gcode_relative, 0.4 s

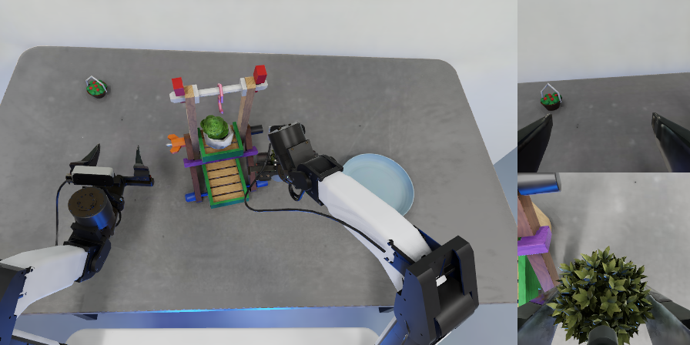R 423 -112 119, 57 7 -82, 12 -99 -1, 57. L 418 244 158, 100 1 -10, 0 -100 -4, 80. Camera 3 -1 842, 48 -7 -88, -1 -100 8

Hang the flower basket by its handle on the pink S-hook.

T1 G91 G1 X-23.2 Y39.0 Z5.4 A0.0 B0.0 C3.1 S16.0
T2 G91 G1 X31.0 Y29.3 Z-21.5 A-0.2 B3.2 C-1.9 S81.3
